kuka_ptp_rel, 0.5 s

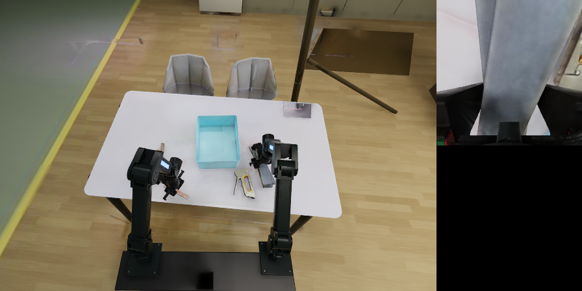R joints -3 144 98 -33 -2 -23, 469 -278 51, 10 5 -99, -32 95 1, 53. L joints -11 127 60 -18 -1 -73, 319 186 58, 0 1 -100, -88 48 1, 21. Camera -152 -27 1216, 54 -1 -84, -1 -100 0

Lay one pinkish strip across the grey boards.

R: PTP_REL {A1 -0.54, A2 -10.74, A3 -23.29, A4 12.15, A5 -1.40, A6 -10.19}
R: GRIP(13.0)
L: PTP_REL {A1 4.72, A2 0.14, A3 1.74, A4 -1.67, A5 0.37, A6 17.66}
L: GRIP(0.0)
